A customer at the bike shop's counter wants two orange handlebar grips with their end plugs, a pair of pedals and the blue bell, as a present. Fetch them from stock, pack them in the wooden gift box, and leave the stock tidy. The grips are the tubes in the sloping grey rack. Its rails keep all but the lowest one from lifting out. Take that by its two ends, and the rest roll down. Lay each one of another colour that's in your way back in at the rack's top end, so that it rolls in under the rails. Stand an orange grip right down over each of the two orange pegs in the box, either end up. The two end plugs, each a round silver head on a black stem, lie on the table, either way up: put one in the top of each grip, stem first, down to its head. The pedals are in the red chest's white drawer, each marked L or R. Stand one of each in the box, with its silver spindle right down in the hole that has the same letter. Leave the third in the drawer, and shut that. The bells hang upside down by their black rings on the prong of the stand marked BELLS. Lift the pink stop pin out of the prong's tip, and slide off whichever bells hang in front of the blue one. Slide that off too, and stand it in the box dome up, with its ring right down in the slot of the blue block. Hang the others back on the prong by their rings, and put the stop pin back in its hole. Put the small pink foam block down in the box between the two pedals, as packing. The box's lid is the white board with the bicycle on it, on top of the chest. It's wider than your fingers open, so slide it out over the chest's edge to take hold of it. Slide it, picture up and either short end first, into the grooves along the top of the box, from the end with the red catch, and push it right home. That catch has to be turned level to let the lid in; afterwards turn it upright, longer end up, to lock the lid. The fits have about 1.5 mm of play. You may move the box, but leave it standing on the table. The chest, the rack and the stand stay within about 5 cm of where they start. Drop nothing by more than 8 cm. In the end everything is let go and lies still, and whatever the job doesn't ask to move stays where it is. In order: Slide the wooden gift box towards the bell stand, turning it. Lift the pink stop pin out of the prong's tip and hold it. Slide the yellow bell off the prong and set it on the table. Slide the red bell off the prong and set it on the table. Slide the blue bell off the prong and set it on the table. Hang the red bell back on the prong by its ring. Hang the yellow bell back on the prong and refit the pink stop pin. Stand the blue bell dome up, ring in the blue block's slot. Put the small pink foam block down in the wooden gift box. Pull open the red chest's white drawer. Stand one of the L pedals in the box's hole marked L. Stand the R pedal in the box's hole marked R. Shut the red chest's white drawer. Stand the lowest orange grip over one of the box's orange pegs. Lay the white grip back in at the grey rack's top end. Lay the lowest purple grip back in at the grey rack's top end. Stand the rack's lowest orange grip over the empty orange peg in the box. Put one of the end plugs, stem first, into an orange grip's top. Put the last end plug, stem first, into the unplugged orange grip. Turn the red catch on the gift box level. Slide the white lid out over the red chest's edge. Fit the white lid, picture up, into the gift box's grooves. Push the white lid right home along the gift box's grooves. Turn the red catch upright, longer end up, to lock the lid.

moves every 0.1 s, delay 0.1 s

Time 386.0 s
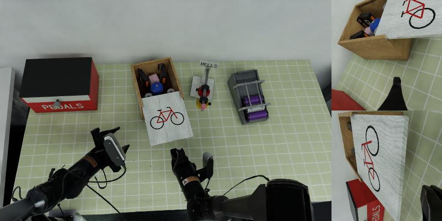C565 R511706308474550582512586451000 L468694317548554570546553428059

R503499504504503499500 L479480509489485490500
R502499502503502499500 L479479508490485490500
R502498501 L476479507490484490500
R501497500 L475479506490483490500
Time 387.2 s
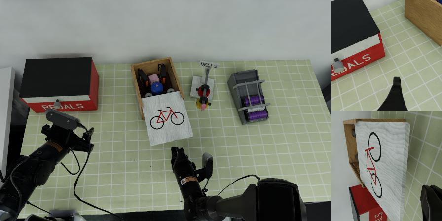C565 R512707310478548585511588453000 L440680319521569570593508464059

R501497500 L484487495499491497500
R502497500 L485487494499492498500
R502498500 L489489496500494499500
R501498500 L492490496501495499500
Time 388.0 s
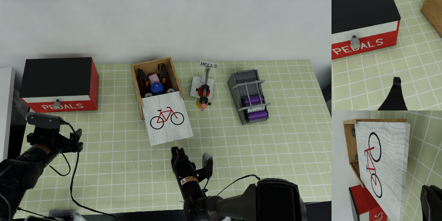C565 R512707310478548585511588453000 L432677316514572568598499481059

R501498500 L494491499502498501500
R502498500 L494491499502498501500
R502498500 L496491499
R502498500 L498492500
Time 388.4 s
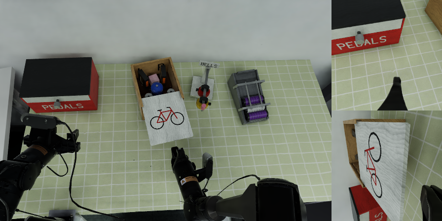C565 R512707310478548585511588453000 L430676315512573568599498484059

R501498500 L499493501503501502500
R502498500 L499493501503501502500
R502498500 L499492502503501502500
R501499500 L499492502504501502500
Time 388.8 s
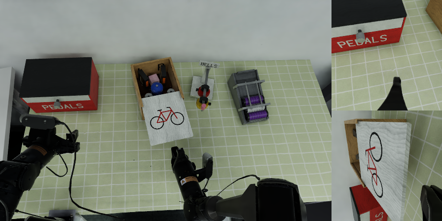C565 R512707310478547585511588454000 L430676314512573567599497485059

L499492502504501502500
L499493502504501502500
R502499500 L500493502504502502500
R502499500 L500493502503502502500
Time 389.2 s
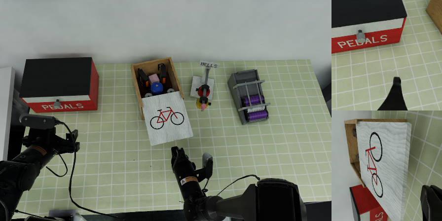C565 R512706310478547585511588454000 L430676314512573567599497486059

L500493502503502502500
L500493502503502502500
L500494501503501502500
L501494501503501502500
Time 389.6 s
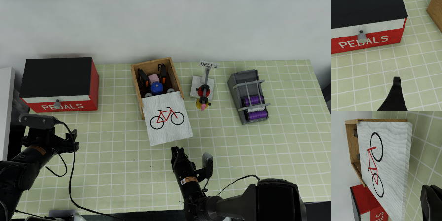C565 R512706310478547585511588454000 L430676314511573567599498486059

L501494501503502502500
L501494501503502502500
L501494501503502502500
L501494501503502502500
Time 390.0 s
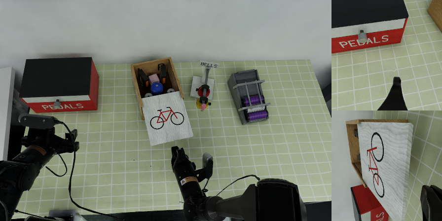C565 R512706310478547586511588455000 L430676314511573568599497487059

L500494501503502502500
L501494501503502502500
L501494501503502502500
L501494501503502502500
L501494501503502502500
L501494501503502502500
L501494501503502502500
R496499509 L501494501503502502500
R493498518 L501494501503502502500
R491497526 L500494501503502502500
R487496529500498501500 L500495502503501501500
R487496529501498501500 L500497502
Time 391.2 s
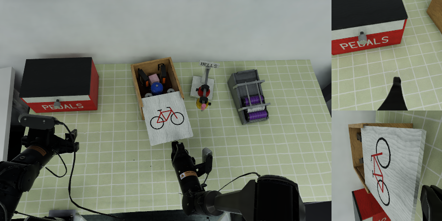C565 R512706315480546586511589455000 L430675314511572568599499486059

R488496530502498501500 L500498502
R489495531503498502500 L500498502
R488495532503498502500 L501498502
R487496531503498503500 L500498502
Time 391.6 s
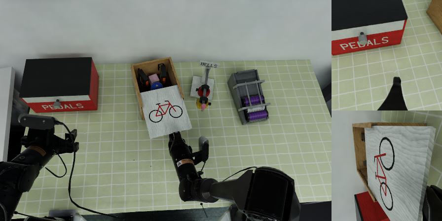C565 R510705323479545587512589457000 L430675314511572568599499486059

R487496531503499503500 L500498502
R488496531503499503500 L500498502
R488496532503499502500 L501498502
R488496532503499502500 L501498502
